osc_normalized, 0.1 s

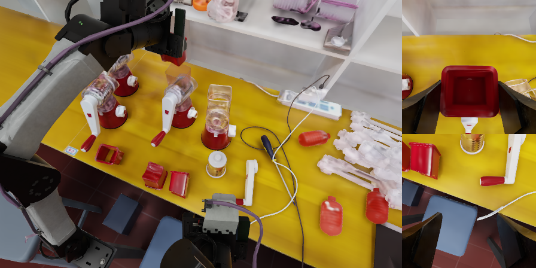R 189 -27 166, 77 27 -58, 34 -94 2, 77. L 540 244 339, 90 -3 -42, -3 -100 1, 71. Camera 113 -26 701, 46 20 -86, 40 -92 0

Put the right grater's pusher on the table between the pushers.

[0.000, 0.000, 0.000, 0.000, 0.000, 0.000, -0.78, 0.003, 0.000, -0.002, 0.000, 0.000, 0.000, -0.52]
